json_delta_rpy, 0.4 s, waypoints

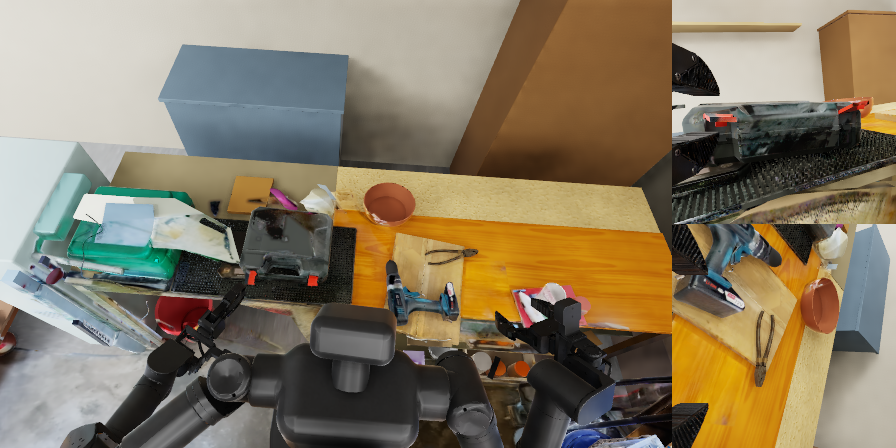R 263 -438 233, 74 32 -59, 39 -92 -1, 105. L 297 331 108, 89 -44 -12, -6 14 -99, 34. Camera -128 35 1239, 52 2 -85, 7 -100 2

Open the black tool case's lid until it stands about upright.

{"right": {"position": {"x": -0.1, "y": -0.3, "z": 0.0}, "rotation": {"roll": -0.1, "pitch": 0.0, "yaw": -0.1}}, "left": {"position": {"x": 15.3, "y": -4.0, "z": -10.0}, "rotation": {"roll": -2.7, "pitch": -3.0, "yaw": 1.6}, "grip": 0.31}}
